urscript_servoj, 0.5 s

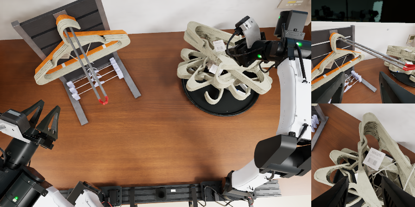R joints -13 102 105 -58 -34 -40, 449 -263 294, 59 43 -68, 60 -80 2, 45. L joints 56 41 54 -27 78 10, 224 280 394, 92 -39 -6, -39 -92 7, 47. Camera 24 13 900, 36 -1 -93, -5 -100 -1
servoj([-0.2313, 1.7847, 1.8329, -1.0129, -0.5926, -0.7058]) # right
rq_move(133) # right
servoj([0.9733, 0.7153, 0.9343, -0.4777, 1.3566, 0.1805]) # left
rq_move(128) # left

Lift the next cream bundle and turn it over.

servoj([-0.1333, 1.8639, 1.7133, -0.8235, -0.5264, -0.6168]) # right
rq_move(132) # right
rq_move(130) # left
